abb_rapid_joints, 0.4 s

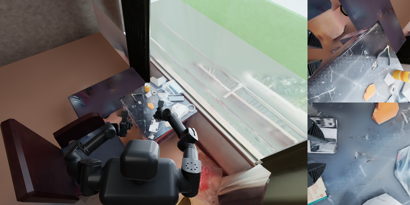R joints -54 -13 52 -53 -101 48 -59, 569 -115 45, 29 -5 -96, -14 -99 1, 39. L joints -28 42 -44 -113 91 39 65, 490 149 133, 64 -3 -77, -5 -100 0, 19. Camera -100 -40 1354, 54 -1 -84, 2 -100 3
T_ROB_R: MoveAbsJ [-53.5,-13.2,52.2,-52.7,-101.1,47.7,-59.2], vmax, fine, tool0;
T_ROB_R: g_MoveTo 39.4;
T_ROB_L: MoveAbsJ [-28.0,42.0,-44.1,-113.3,90.6,39.1,65.0], vmax, fine, tool0;
T_ROB_L: g_MoveTo 18.8;

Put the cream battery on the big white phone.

T_ROB_R: MoveAbsJ [-55.8,-20.8,55.6,-55.6,-98.7,59.3,-47.9], vmax, fine, tool0;
T_ROB_R: g_MoveTo 57.9;
T_ROB_L: g_MoveTo 18.7;
